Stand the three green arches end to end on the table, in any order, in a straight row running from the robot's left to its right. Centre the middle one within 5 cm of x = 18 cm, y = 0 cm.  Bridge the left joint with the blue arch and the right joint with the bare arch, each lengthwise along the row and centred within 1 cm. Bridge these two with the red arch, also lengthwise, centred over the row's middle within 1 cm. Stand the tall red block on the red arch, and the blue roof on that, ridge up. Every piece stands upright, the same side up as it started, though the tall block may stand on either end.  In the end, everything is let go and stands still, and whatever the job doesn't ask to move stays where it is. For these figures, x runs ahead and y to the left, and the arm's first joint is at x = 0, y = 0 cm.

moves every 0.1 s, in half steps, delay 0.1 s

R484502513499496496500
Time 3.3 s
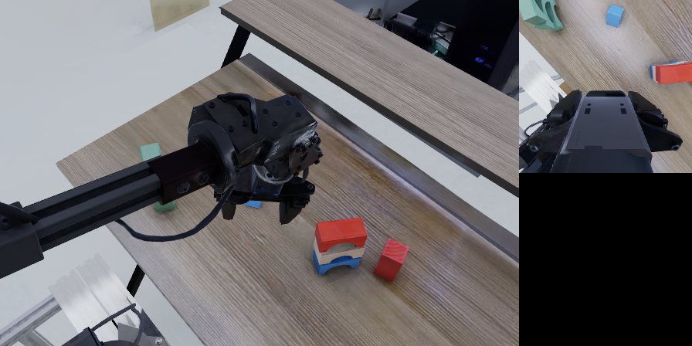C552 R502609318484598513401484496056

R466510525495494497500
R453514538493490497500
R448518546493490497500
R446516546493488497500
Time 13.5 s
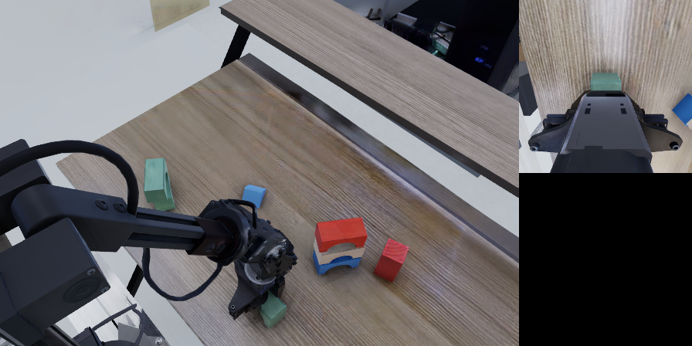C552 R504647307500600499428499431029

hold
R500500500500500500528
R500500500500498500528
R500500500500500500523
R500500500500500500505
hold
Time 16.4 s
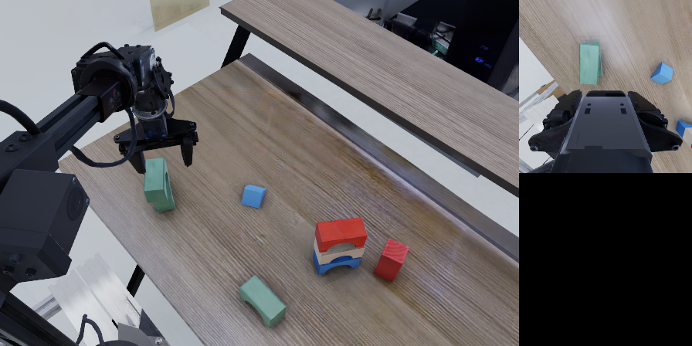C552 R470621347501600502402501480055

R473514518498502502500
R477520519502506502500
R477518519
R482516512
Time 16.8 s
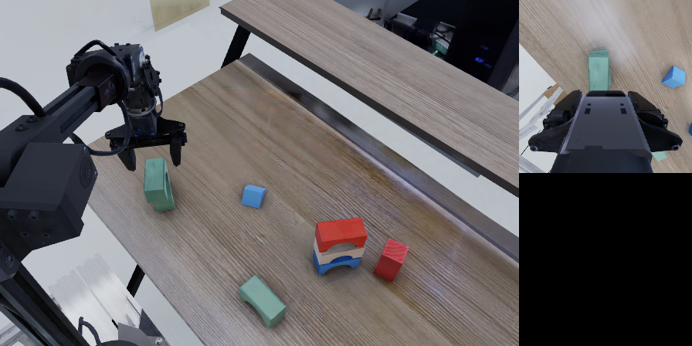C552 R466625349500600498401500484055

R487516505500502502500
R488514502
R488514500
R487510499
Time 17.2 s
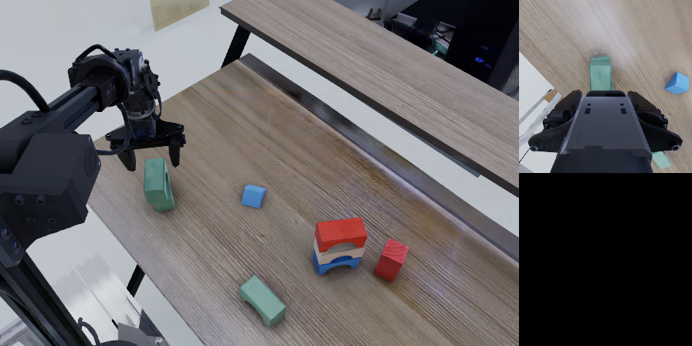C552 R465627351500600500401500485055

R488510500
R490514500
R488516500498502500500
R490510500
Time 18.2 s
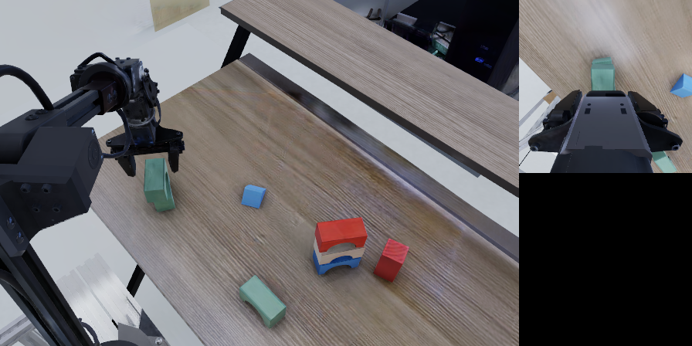C552 R464630351500600499401500485055

R496500499
hold
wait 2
R498516500
R498532500498500502500
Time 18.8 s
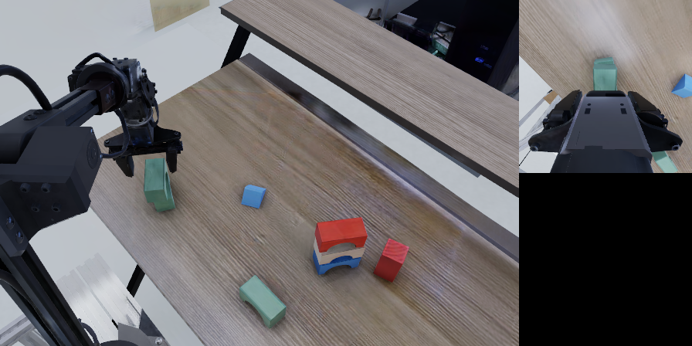C552 R464631351500600500401500485055

R497538496
R499536496
R500526498
R500520498
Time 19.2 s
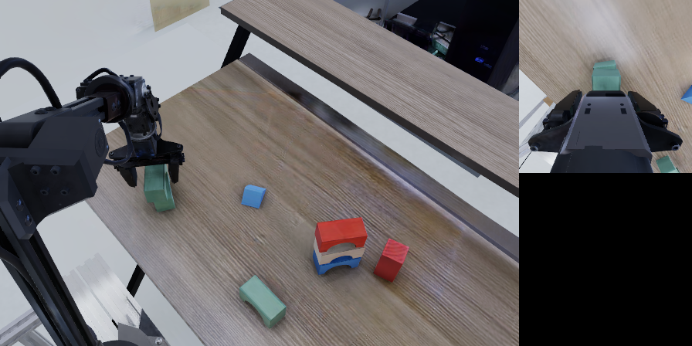C552 R463638351500600499401499486055

R500510500500500500460
R500502500500500500460
R498500500500498500460
R498500500500498500472
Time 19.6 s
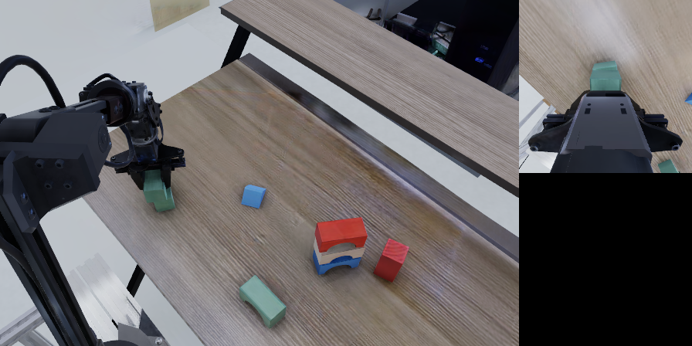C552 R463640351500600498401499486029

R500500500500500500472
R500500500500500500472
R499480504502498502490
R499460506
R499446504
R499440506
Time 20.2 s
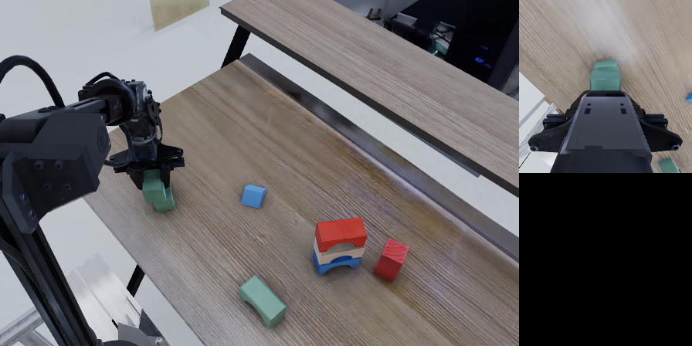C552 R463638351499600497401499486030

R499458506
R501480506
R500488502
R500490502
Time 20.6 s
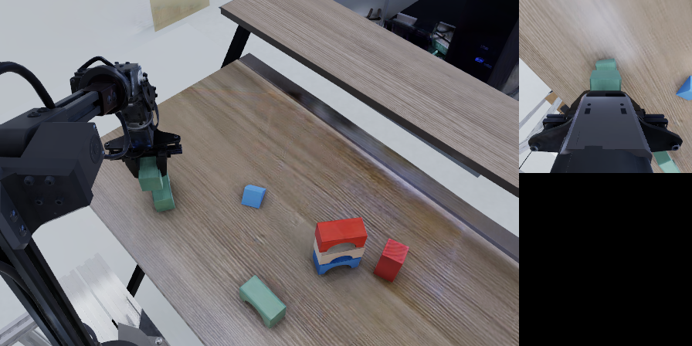C552 R463632351499600498401499486030

R501490504
R501488504
R500492500
R500496500
hold
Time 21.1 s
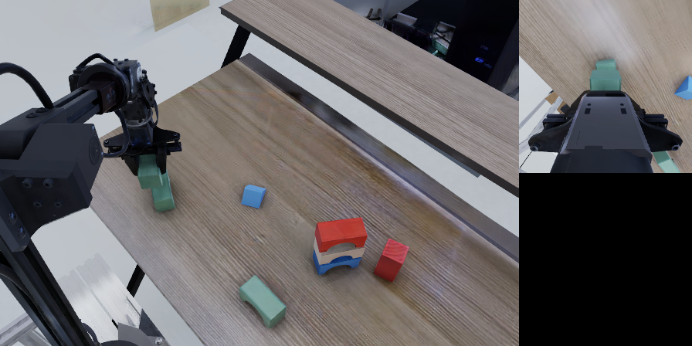C552 R463631351499600499401499486030

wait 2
R519504484502496500490
R538508466502490500490
R547508451500488500490
R555508450502490500490
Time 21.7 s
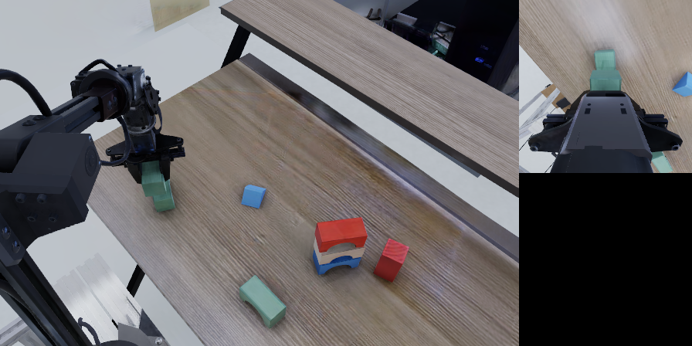C552 R466631347499600497402499479030

R553508448502490500490
R553508448502488500490
R553508448502488500490
R553506448502490498490
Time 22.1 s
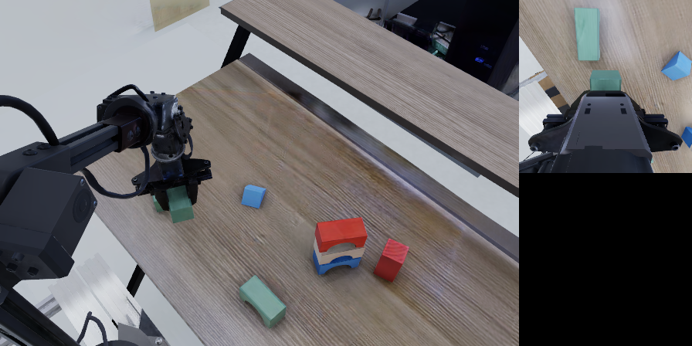C552 R476632337499600497405498467030

R551506449502490498490
R553508448502488498490
R554508446502488498490
R554508446502490498490
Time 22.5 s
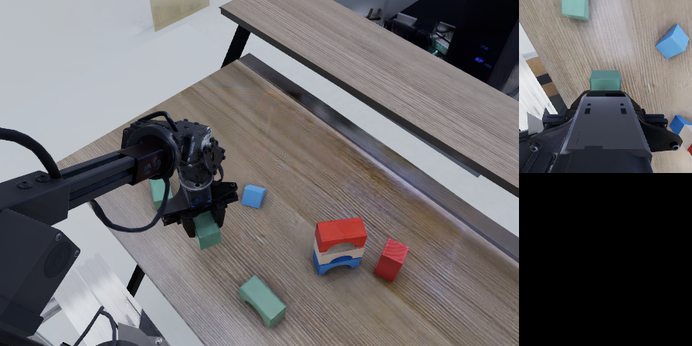C552 R485633327499600497410498457030

R552508446500490498490
R552508444500490498490
R551510442502490498490
R551508442502490498490
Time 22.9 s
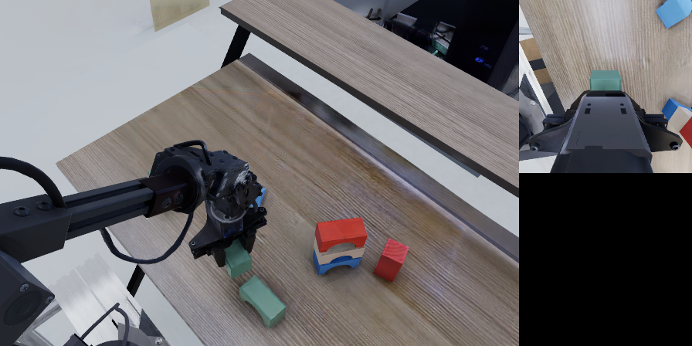C552 R495634317498600498415497447030

R551508442500490498490
R551508442500490498490
R551510440498490498490
R551512440498490498490
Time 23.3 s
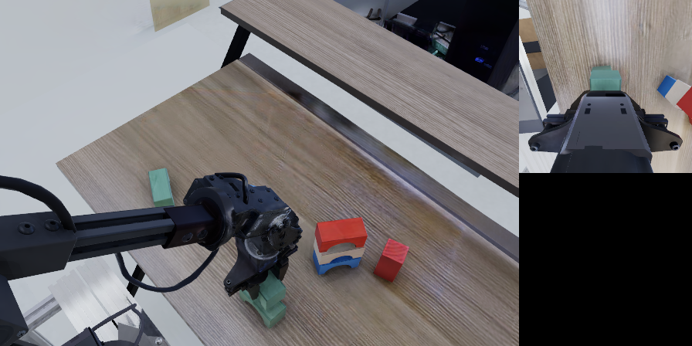C552 R505634307499600499421499438030

R549516443498490498490
R544518446498490498490
R533512462
R516524478498498500490
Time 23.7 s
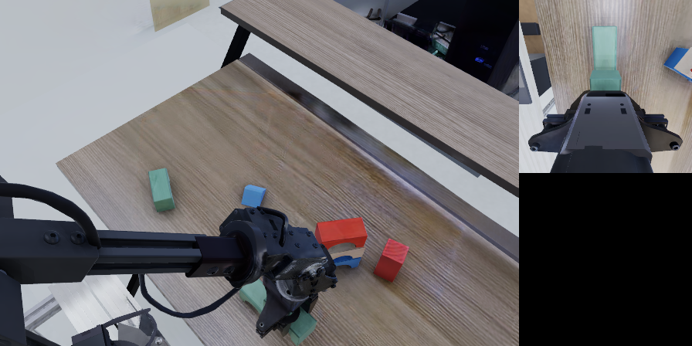C552 R513636298499600499427499432030

R507536486
R500536488496496503490
R496532491
R494530491
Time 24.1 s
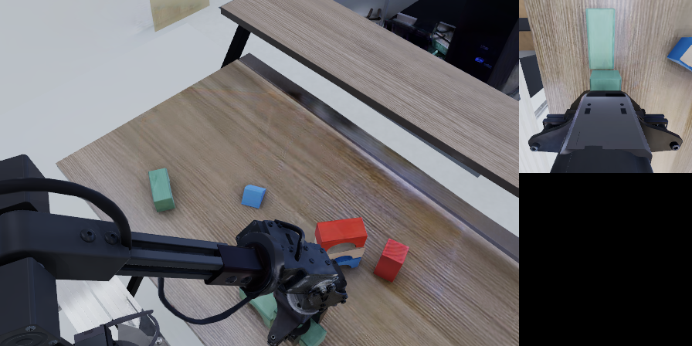C552 R515640296500600500428500431030

R494528491
R496524491
R496522491
R494524491
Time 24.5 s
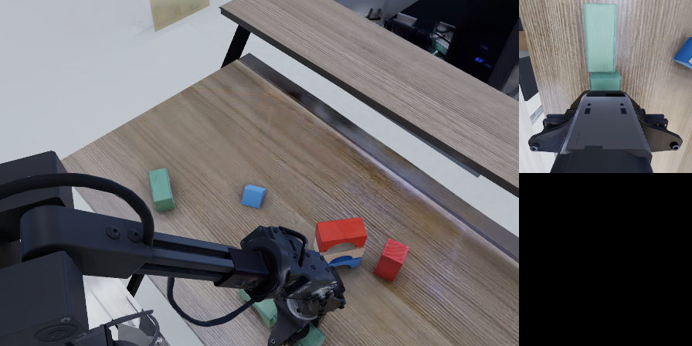C552 R515644296500600500428499431030

R494524493
R494518493
R494512491
R496508493
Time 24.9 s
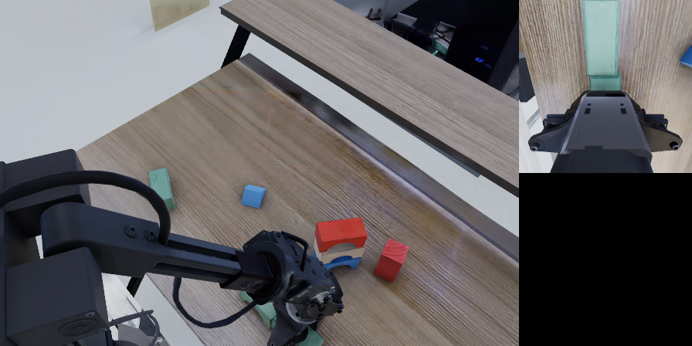C552 R515646296499600499428499431030

R496508493
R496508493
R496508493
R497506495
R499502496
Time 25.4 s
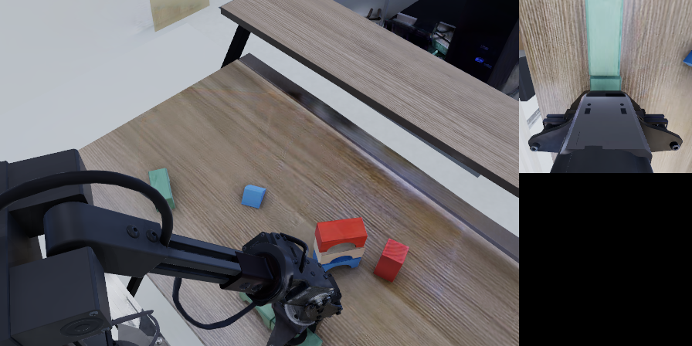C552 R515647296499600499428499431030

hold
hold
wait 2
R500500500500500500528
R500500500500500500528
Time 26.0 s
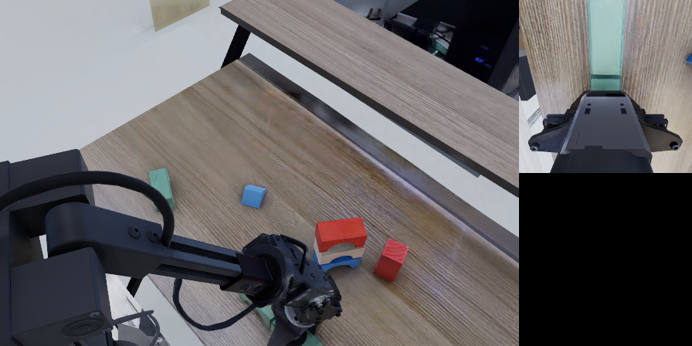C552 R515647295499600498428498430032

R500500500500500500522
hold
hold
hold
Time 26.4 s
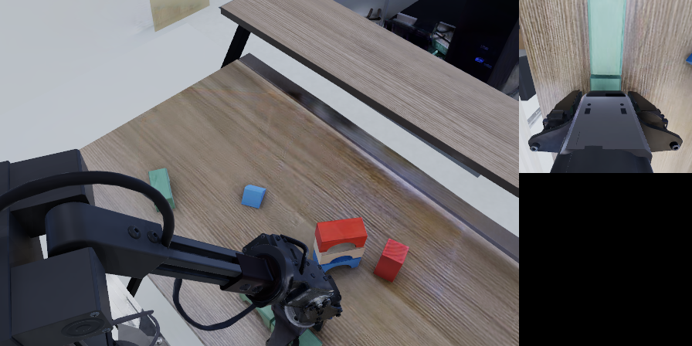C552 R515647295499600498428498430055

hold
R504480501502500498500
R507458503
R490450522502506498500
R476444544504510497500
R467456556504508497500
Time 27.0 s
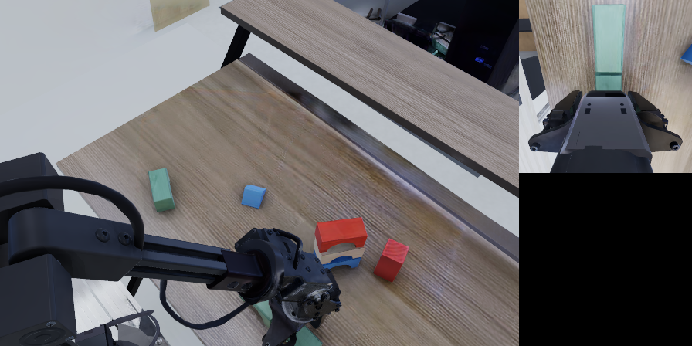C552 R513642296499600498426497433055

R461468559504506497500
R455474560502506498500
R453478559502508500500
R451478559502506502500
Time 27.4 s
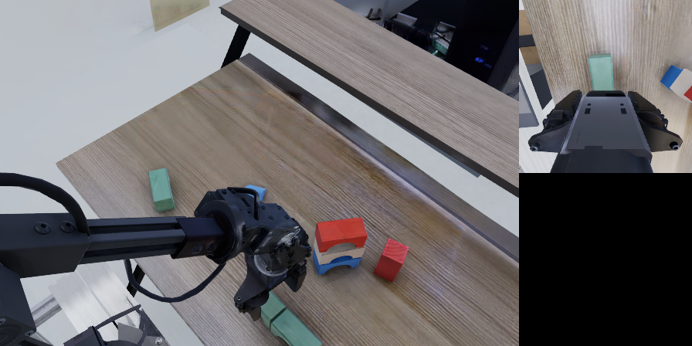C552 R506637306501600498421499439055

R451478557502508502500
R451476559502508500500
R449476560502508502500
R449476560504506501500
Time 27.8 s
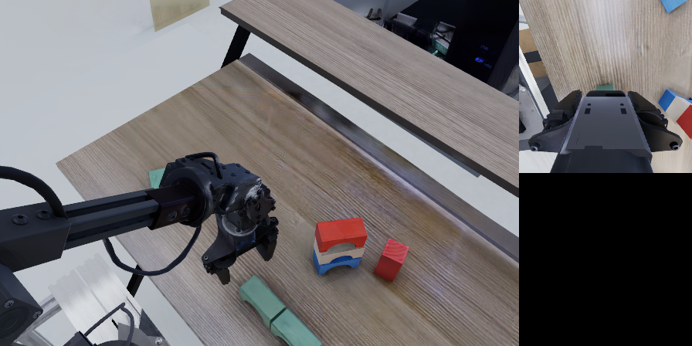C552 R497634316500600498416499446055

R449476558502506502500
R447478558500508502500
R447478558502508502500
R446480556500508502500
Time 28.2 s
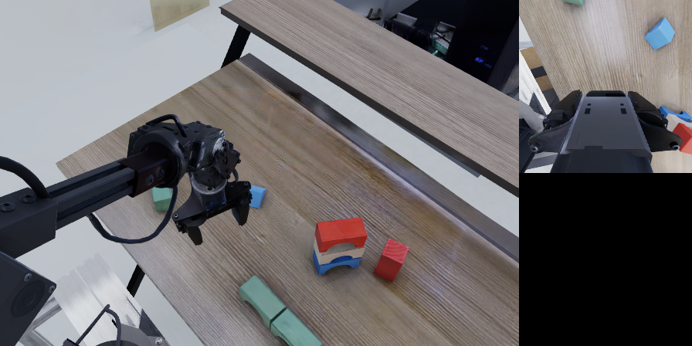C552 R488629327502600501412502452055

R446484554499508504500
R444486555501508504500
R444488553498510502500
R442494553498508502500
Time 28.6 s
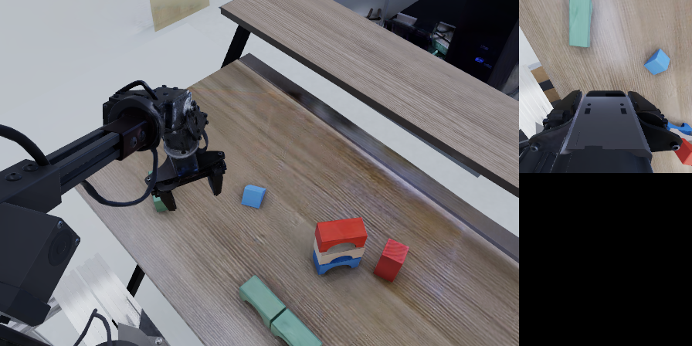C552 R479626337501600502408502460055

R442500553498508502500
R445512550496508503500
R448518544496506503500
R465514526
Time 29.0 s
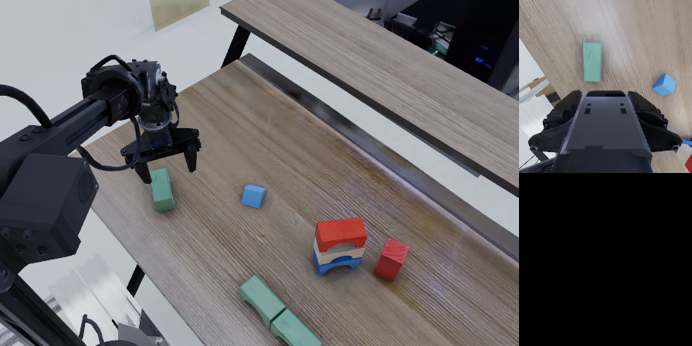C552 R470627347501600501406501467055

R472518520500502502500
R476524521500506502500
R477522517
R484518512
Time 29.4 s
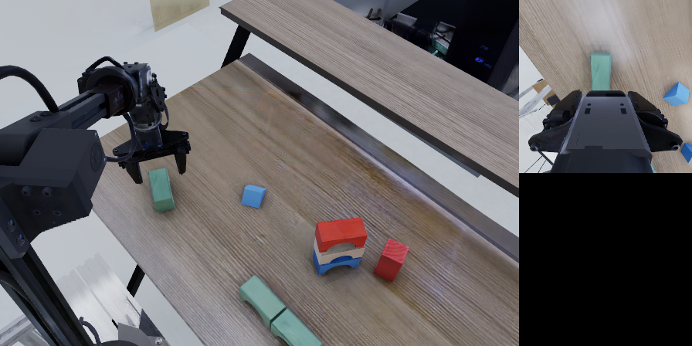C552 R466632350501600498405500469055

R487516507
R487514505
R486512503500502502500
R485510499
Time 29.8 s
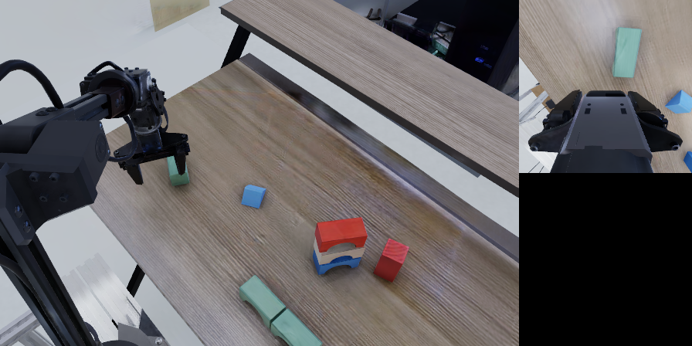C552 R466635352501600499405500469055

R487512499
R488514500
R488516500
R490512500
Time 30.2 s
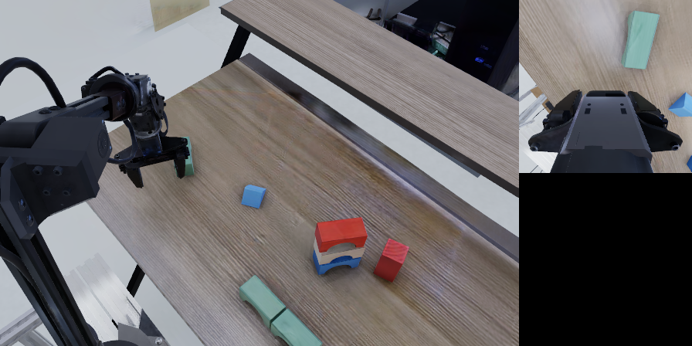C552 R465637352501600499405500469055

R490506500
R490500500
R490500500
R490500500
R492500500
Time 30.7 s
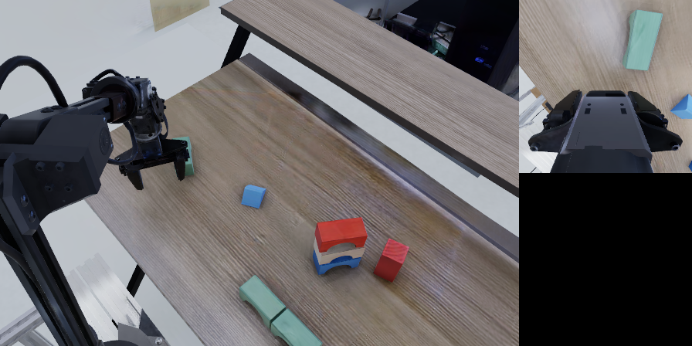C552 R465638352500600499405500469055

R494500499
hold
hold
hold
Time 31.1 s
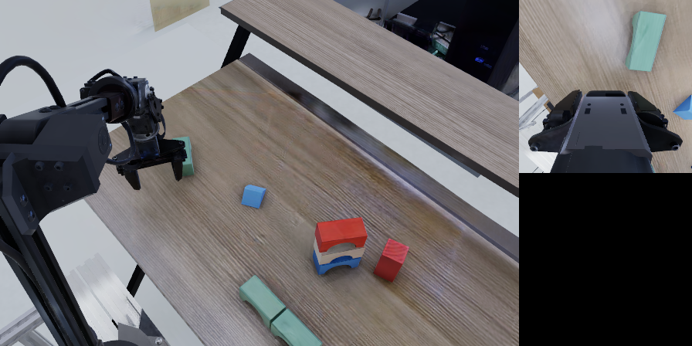C552 R464638352500600499405500469055

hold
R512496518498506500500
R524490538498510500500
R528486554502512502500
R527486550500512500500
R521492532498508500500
